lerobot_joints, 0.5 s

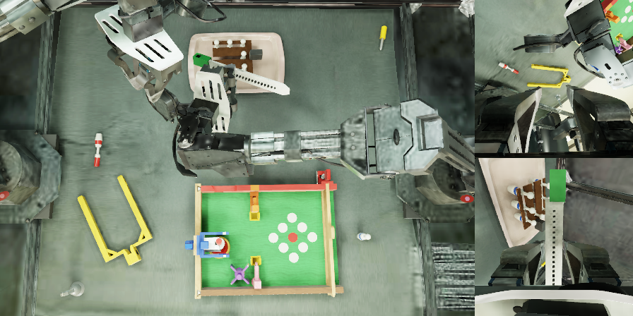R joints -1 41 -24 -57 97 11, 188 -6 140, 83 -30 -48, 52 7 85, 23. L joints 29 7 -12 -21 107 -19, 104 132 275, -40 2 -92, -66 -69 28, 30. Camera -116 -4 858, 18 -2 -98, 0 -100 2
{"right_j1.pos": -1.4, "right_j2.pos": 41.5, "right_j3.pos": -23.5, "right_j4.pos": -56.5, "right_j5.pos": 97.1, "right_j6.pos": 11.3, "right_grip.pos": 46, "left_j1.pos": 29.0, "left_j2.pos": 6.6, "left_j3.pos": -12.4, "left_j4.pos": -21.2, "left_j5.pos": 106.6, "left_j6.pos": -19.3, "left_grip.pos": 58}

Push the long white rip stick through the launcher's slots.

{"right_j1.pos": -0.2, "right_j2.pos": 42.0, "right_j3.pos": -26.2, "right_j4.pos": -57.9, "right_j5.pos": 98.8, "right_j6.pos": 9.6, "right_grip.pos": 0, "left_j1.pos": 37.7, "left_j2.pos": 15.8, "left_j3.pos": -18.1, "left_j4.pos": -27.3, "left_j5.pos": 104.5, "left_j6.pos": -50.8, "left_grip.pos": 58}
